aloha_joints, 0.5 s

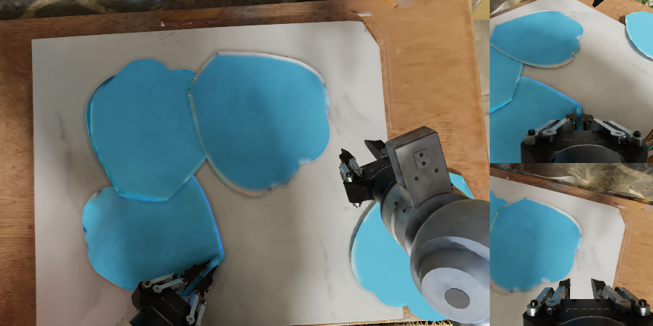R joints -9 41 -65 110 95 -21 47, 420 -115 61, 44 18 -88, 36 -93 0, 29. L joints 70 -41 24 -112 -33 21 -18, 273 69 11, 51 -43 -74, -65 -76 1, 9. Camera 298 3 837, 13 3 -99, 1 -100 -3
[1.213, -0.712, 0.413, -1.957, -0.579, 0.364, -0.317, 0.08, -0.156, 0.707, -1.132, 1.912, 1.660, -0.364, 0.829, 0.28]

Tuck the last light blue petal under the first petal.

[1.208, -0.710, 0.417, -1.957, -0.583, 0.361, -0.319, 0.00, -0.162, 0.513, -1.173, 1.952, 1.554, -0.355, 0.657, 0.29]
